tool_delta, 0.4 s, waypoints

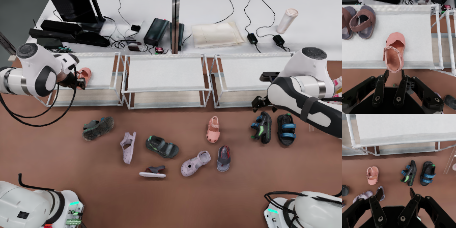R 431 764 407, 0 100 -1, 100 0 0, 85. L -484 792 562, 0 97 26, 100 -1 1, 41. Camera 1012, 0 89 46, 100 0 0

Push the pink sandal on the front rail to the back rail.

R500500500500500500499 L537502508500506502492
